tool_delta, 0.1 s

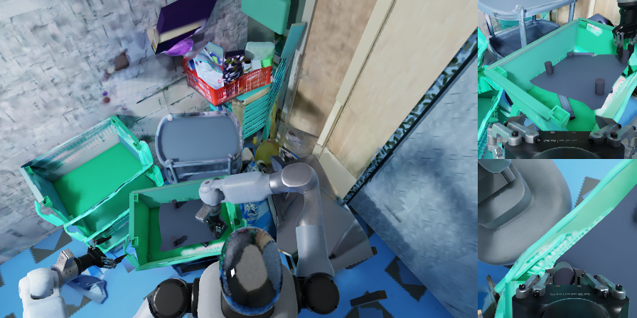R -84 1243 406, 2 97 -24, -85 15 50, 28. L -466 1128 319, 49 64 59, 77 0 -64, 103. Camera 1430, 2 83 55, 100 -2 0

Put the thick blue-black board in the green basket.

R498503502500500500472 L500500500
